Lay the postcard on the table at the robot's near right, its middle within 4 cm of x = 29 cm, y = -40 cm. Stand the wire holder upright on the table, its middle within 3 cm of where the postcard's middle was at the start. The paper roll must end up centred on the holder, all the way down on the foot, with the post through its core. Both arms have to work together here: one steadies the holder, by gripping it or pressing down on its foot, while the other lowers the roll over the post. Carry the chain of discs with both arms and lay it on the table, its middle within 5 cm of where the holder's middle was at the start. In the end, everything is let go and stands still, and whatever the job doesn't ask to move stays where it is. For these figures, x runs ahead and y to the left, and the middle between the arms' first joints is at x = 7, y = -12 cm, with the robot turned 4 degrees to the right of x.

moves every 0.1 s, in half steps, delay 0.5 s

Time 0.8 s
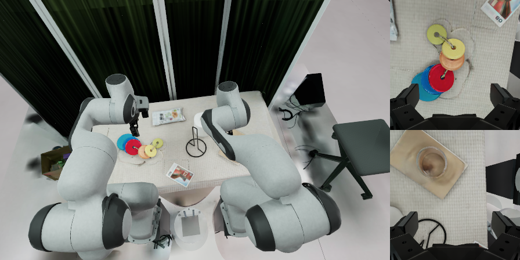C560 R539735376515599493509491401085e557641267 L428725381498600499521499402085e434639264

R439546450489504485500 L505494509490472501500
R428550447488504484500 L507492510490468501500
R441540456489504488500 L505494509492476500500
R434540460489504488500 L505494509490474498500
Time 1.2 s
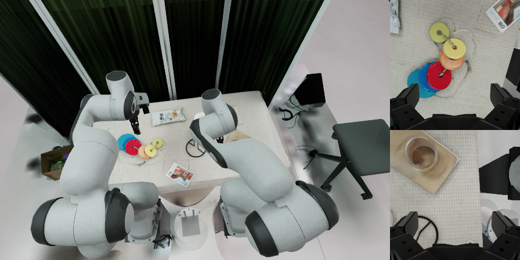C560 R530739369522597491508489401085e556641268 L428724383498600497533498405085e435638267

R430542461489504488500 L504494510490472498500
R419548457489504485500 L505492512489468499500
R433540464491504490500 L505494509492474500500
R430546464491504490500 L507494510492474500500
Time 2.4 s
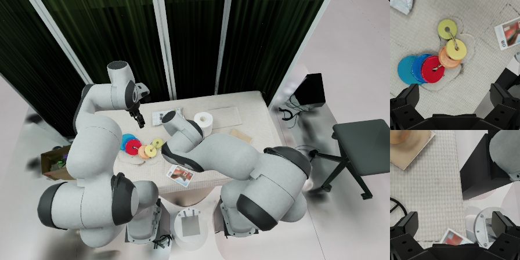C560 R505756353541590485504481402085e547635287 L428721388499600491564494423085e437635276

R433562482492504488500 L507494510490472498500
R423568478492502488500 L505492512490468498500
R436556480492502491500 L505494509490476498500
R435562475492502491500 L505496506493484498500
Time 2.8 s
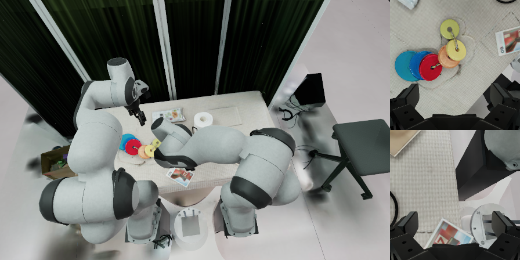C560 R496762349546587483503479402085e542634300 L428720390499599489572493431085e438634279

R435568475492504488500 L507498502493490498500
R436568477494502487500 L507500499493492498500
R433574474494502487500 L506500497495494497500
R439574477494502484500 L506500497495494497500
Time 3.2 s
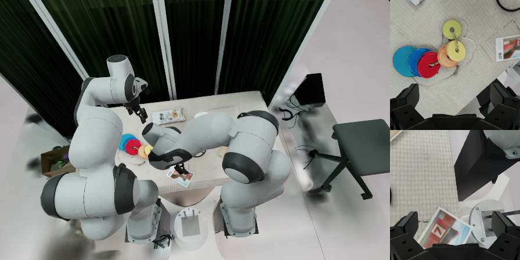C560 R488769347550585482502478403085e537636316 L428719391500599487580492441085e438634281

R447568480495502486500 L504500499496496498500
R457558485495502486500
R468550491498502489500
R479544497499502490500
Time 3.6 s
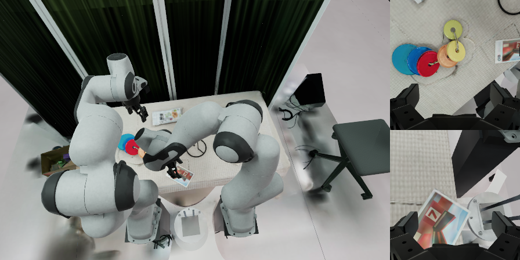C560 R480777344552583480501475403085e531642331 L429719392501599486582492444085e438634283

R486538499500500492500
R490534501500500492500
R492530500502500493500
R492528500502500493500
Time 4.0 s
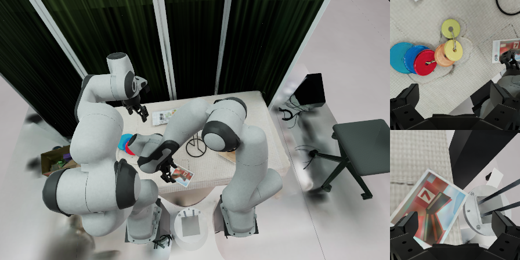C560 R472785340555581477500473404085e523650342 L429719392502599484583490446085e438634284

R493528498
R494528500
R494524500
R496520501
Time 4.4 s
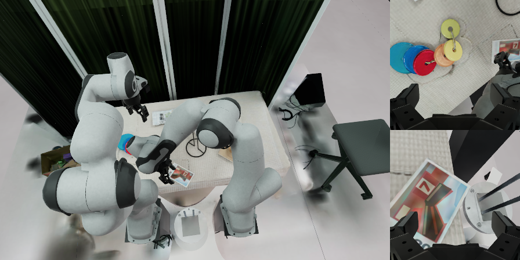C560 R470790340556580476499472404085e520654346 L429719392502599484583490446085e438633284

R496516501
R496512501
R496512501
R497510500
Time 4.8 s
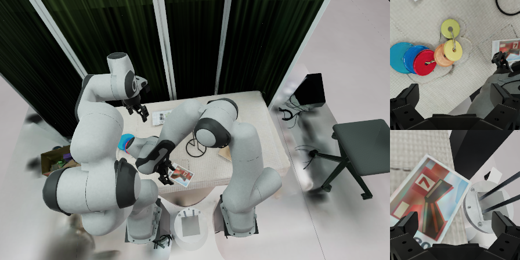C560 R470792340557579476498472404085e518656348 L429719392502599484583490446085e438633284

R500506500
hold
hold
hold
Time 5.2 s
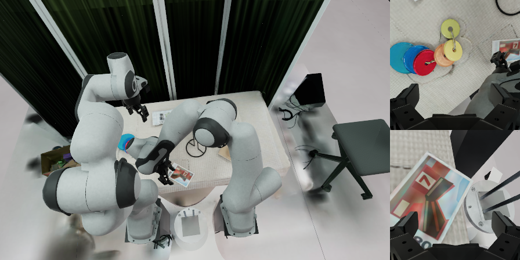C560 R469794340557579476498472404085e517658348 L429719392502599484583490446085e438633284

hold
hold
hold
hold
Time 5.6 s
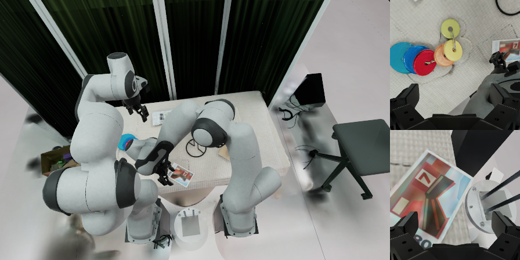C560 R469795340558578477498473404085e516659349 L429719392502599484583490446085e438633284

R499512499 L499500499500500500475
R497526500 L499500499500500500475
R506532500 L504502499500496500479
R513536499 L509504498500492500488
R540530502 L523506498497482500500
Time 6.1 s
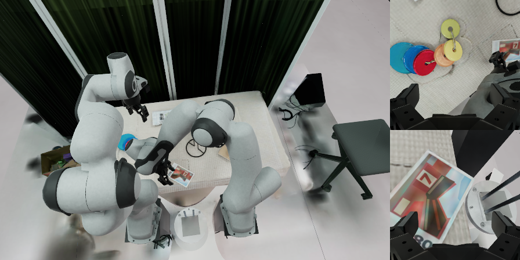C560 R469795340558578477498473404085e516659349 L429719392502599484583490446085e438633284

R565522503 L534508499496474501500
R558514502 L530508497496480501500
R575508503 L536510498494474503500
R590504505500500506500 L540514499493468501500
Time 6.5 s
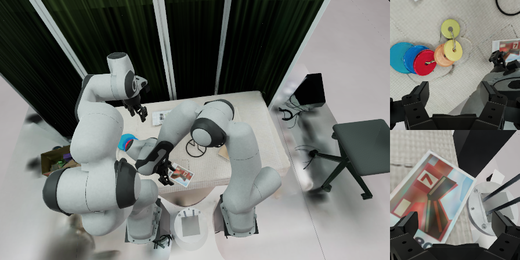C560 R470796340559577477498473404085e515660349 L429719392502599484584490446061e438634284

R589502506498498507500 L538514501493468501500
R600500507498496507500 L542516502493466501500
R604498508500496508500 L545518502491462502500
R596498505500496508500 L541518504491464502500
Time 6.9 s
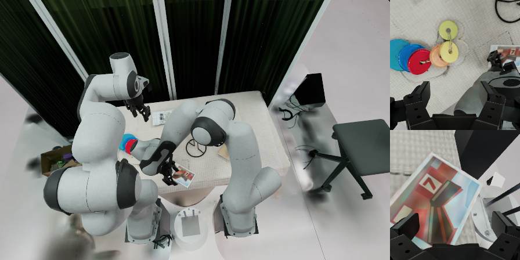C560 R476799341560576477497473404085e516660350 L433719392503599483589490455059e439634284

R600496507500496508500 L544518504491464502500
R605496506500496508500 L547518504490462501500
R596498505500496508500 L541516506492464500500
R600498504501496507500 L544516507492462500500
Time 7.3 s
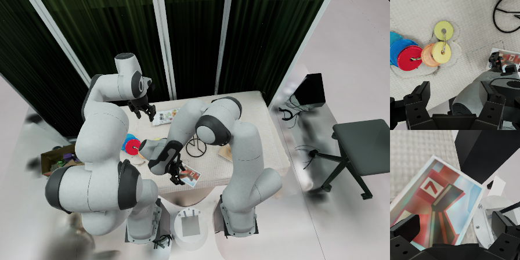C560 R486800342560576476496473404085e521656350 L439720391505598482595490470059e439634285

R605498506500498506500 L545516508491460502500
R595498504498498507500 L539514508493464501500
R598498504498498507500 L543514509493464501500
R602500503500496508500 L546514510493462501500
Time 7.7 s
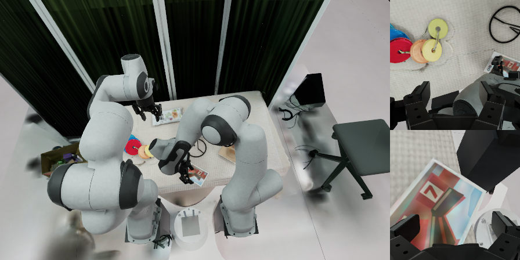C560 R499800343560576476496473404085e526651347 L446721391507598480599490488059e440634286

R593500502500496508500 L542514511493466501500
R598500501500496508500 L545516514493464501500
R602498500498498507500 L549516515494460503500
R592498498498498507500 L543516518496464501500
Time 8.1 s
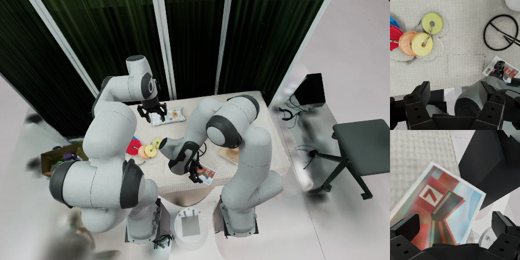C560 R512800345560576476496473404085e531647344 L452723390510597479599491506059e441633287

R592498498498498507500 L549516518494460503500
R587500497500498508500 L549516518494460503500
R572500497500498508500 L543516518496466501500
R558500493500498508500 L543516518496464501500
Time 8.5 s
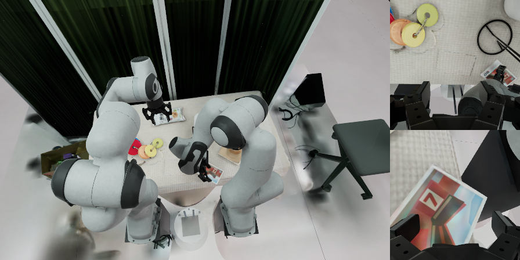C560 R524800347560576477497473404085e535644341 L458724390513596477597493524059e442634287

R546500491498498507500 L543516518496464501500
R536500489497498508500 L542516516496466501500
R525500489497498508500 L530514516497476500500
R519500488497498508500 L527514516497478500500
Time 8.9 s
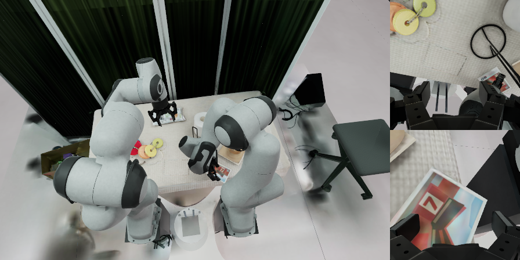C560 R536800348561576477497473404085e539642339 L465725390516596477591496542059e442634288

R513502488500498508500 L523512517499480499500
R511502488500498508500 L523512517499480499500
R511502488498498507500 L525514515499480499500
R511502488498500507500 L523514514499480501500
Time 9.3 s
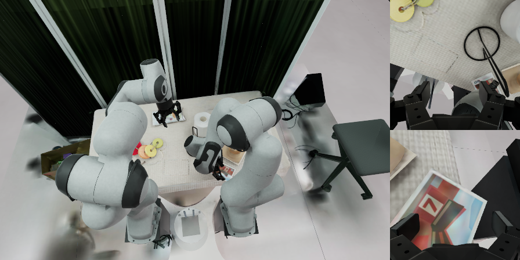C560 R542799349561576477497473404085e541641338 L470726390518596477583498556059e443634289

R509502489498500507500 L525514513499482501500
R506502489 L519514512500486500500
R505500493 L514512512500490500500
R502500496 L508512512501494499500
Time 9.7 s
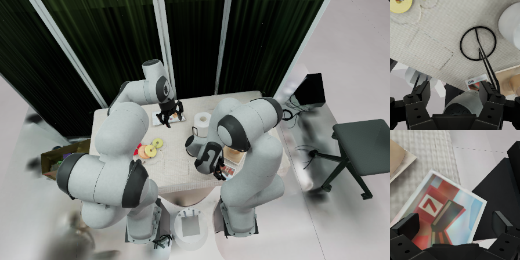C560 R543799349560577477497474404085e542641337 L474727390520595478577499564059e443634289

L505512512
L505512512
L505512512
L502512509
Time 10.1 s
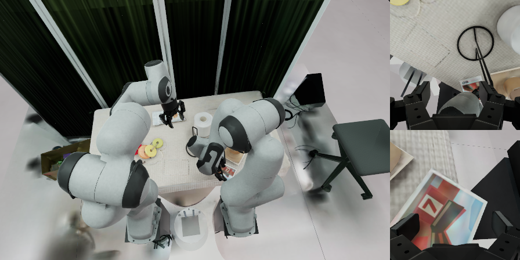C560 R544800348558578477498473404085e543640336 L476727390521595478572500569059e444634290

L503510506
L501506501
hold
hold
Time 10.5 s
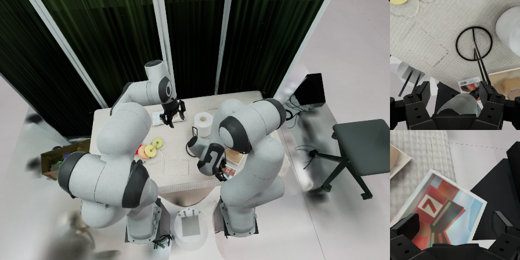C560 R544800347558578477498473404085e543640335 L477727391521595479571500570059e444634290

hold
hold
hold
hold
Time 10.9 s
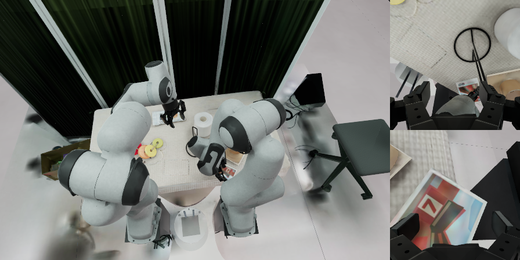C560 R544800347558578477498473404085e543640335 L477729392522595479571499571059e443633291

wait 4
R508502503
R520504504
R534506505
R545506505
R552506504
R554506500
R544504495
R537504493
R532502493
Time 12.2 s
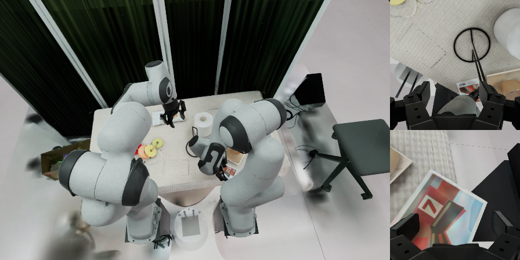C560 R546800348558578477498473404085e543640335 L477729392522595479571499571059e443633291

R530502495
R524502494
R521500497
R520500501
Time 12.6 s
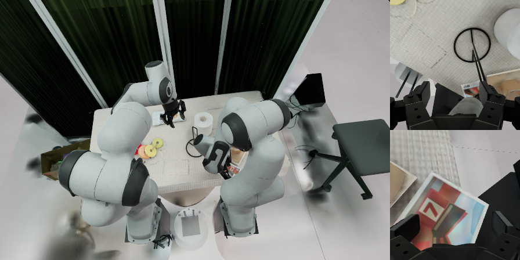C560 R552800350558578476497473404085e545640336 L477729392522595479571499571059e443633291

R520500504
R519500507
R517500507
R512500505
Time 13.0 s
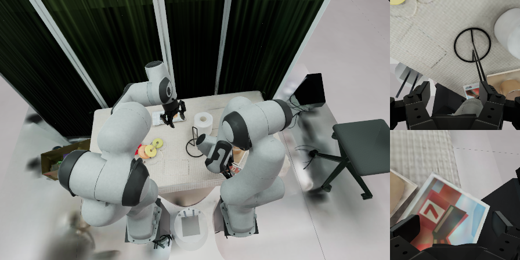C560 R555800350558578476497473404085e546640337 L477729392522595479571499571059e443633291

R508500503
R508500503
R507500502
R507500502
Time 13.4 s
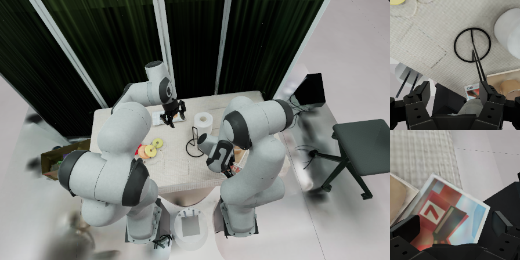C560 R557800351558578476497472404085e547640337 L477729392522595479571499571059e443633291

R504500499
R503498497
R502498496
R502498496
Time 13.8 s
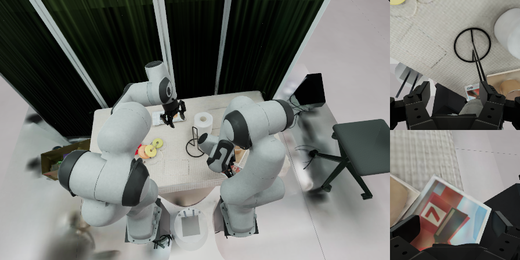C560 R557800351558578476497472404085e547640337 L477729392522595479571499571059e443633291

R502498496
R502498496
R502498496
hold
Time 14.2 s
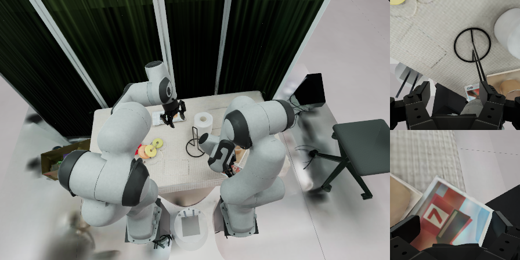C560 R558801352558578477498473404085e548640337 L477729392522595479571499571059e443633291

hold
hold
hold
hold
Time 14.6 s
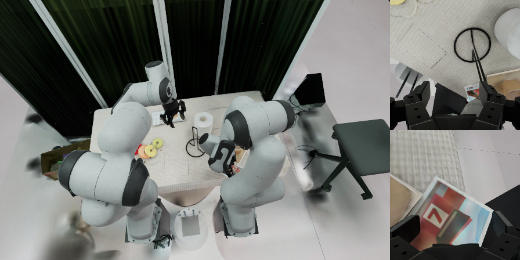C560 R558800352558578477498473404085e548640337 L477729392522595479571499571059e443633291

hold
R497484497
R495468494
R467468484
R439470477
R443476479
R432482475
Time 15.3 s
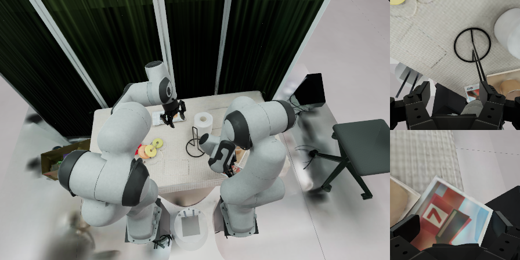C560 R558800351558578477498473404085e548639336 L477729392522595479571499571059e443633291

R424486472500498494500
R433488477499500493500
R434494481499500493500
R437502487502502493500
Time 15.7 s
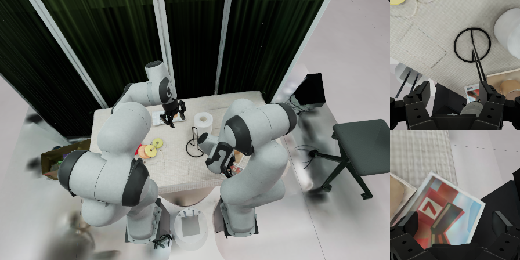C560 R554798349556579476498473404085e547638331 L477729392522595479571499571059e443633291

R452514492502506493500
R466526495499506493500
R482524498497506494500
R491522505497506494500
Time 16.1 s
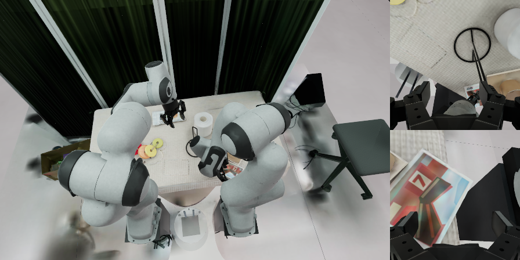C560 R545797345556580477501472404085e543637329 L477729392522595479571499571059e443633291

R499516514500506494500
R503512519500504494500
R505504517500504494500
R505498517502504496500
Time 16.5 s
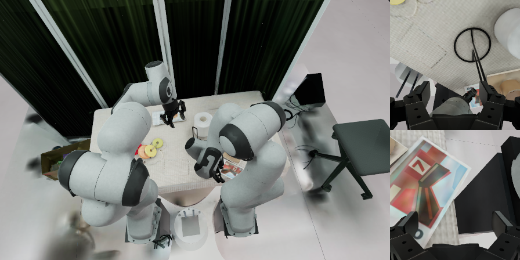C560 R540798345556580478501473404085e541638330 L477729392522595479571499571059e443633291

R502484514
R501468513
R499468511
R497472508
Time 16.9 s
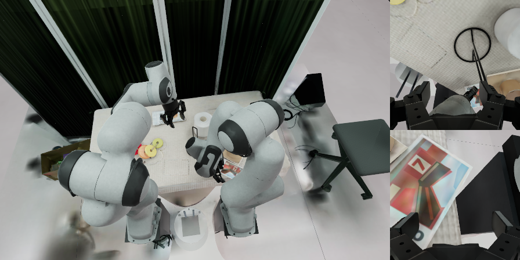C560 R541799345556579477500472404085e541639333 L477729392522595479571499571059e443633291

R497480503
R497486497
R497490494
R497490494
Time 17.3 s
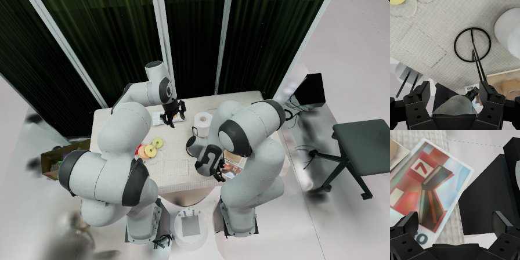C560 R541798347556579477499472404085e542639332 L477729392522595479571499571059e443633291

R497492497
R497494500
R497496503
R498498504
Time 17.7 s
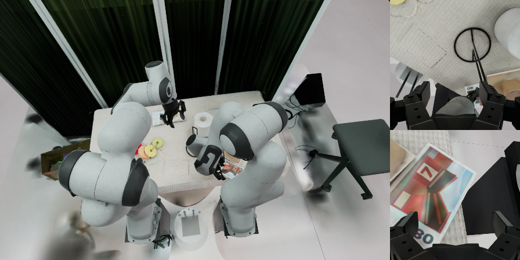C560 R541796348557579478499473404085e542638329 L477729392522595479571499571059e443633291

hold
hold
hold
hold
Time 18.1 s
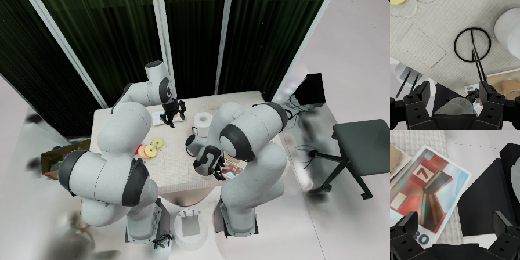C560 R541795347557578477498473404085e542637329 L477729392522595479571499571059e443633291

hold
hold
hold
hold
R491504481499506499500
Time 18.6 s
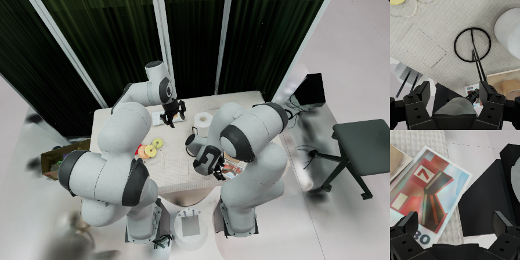C560 R541795347558578477498473404085e542637328 L477729392522595479571499571059e443633291

R485506465499514499500
R477508451499518499500
R473510443501520499500
R477516448501518499500
R484520455503516497500
R490526468503512497500
R494532476504508499500
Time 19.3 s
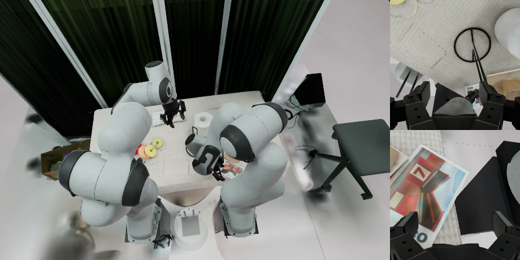C560 R540795346556578474495472404085e542637328 L477729392522595479571499571059e443633291

R495530486506506500500
R497528494506504500500
R501522504506502500500
R504518510506500500500
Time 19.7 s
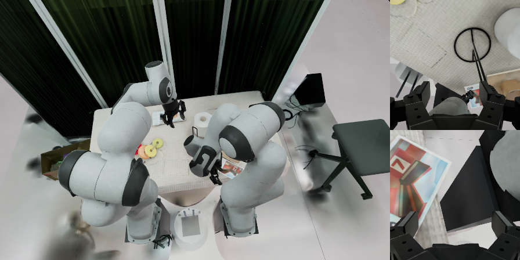C560 R537796340555578469488471405085e541638329 L477729392522595479571499571059e443633291

R503516516506500500500
R503514516507500499500
R505514517506500500500
R506514516506500500500
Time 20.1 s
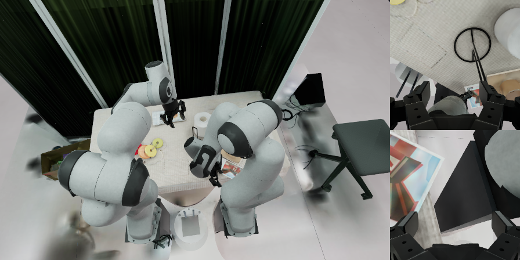C560 R537798338554577467485470406085e540639332 L477729392522595479571499571059e443633291

R504504513
R502494509
R500482506
R499470501
